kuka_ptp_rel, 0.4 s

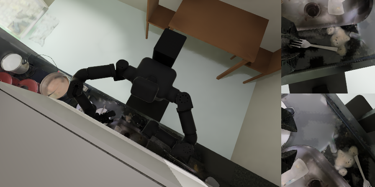R joints 69 -133 -33 -105 -14 -9 46, 338 -219 67, -21 15 -97, 64 76 -2, 41. L joints -82 42 -103 -135 61 67 -7, 256 51 72, -3 -26 -96, -99 15 -1, 29. Camera 280 71 1357, -22 -12 -97, -47 88 0

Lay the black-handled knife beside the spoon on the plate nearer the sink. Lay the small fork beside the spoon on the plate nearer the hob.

R: PTP_REL {A1 1.38, A2 -1.37, A3 -3.91, A4 -12.62, A5 -13.42, A6 24.99, A7 -7.80}
R: GRIP(42.3)
L: PTP_REL {A1 -1.40, A2 10.86, A3 -2.57, A4 -4.05, A5 -4.45, A6 -5.23, A7 -2.88}
L: GRIP(30.2)
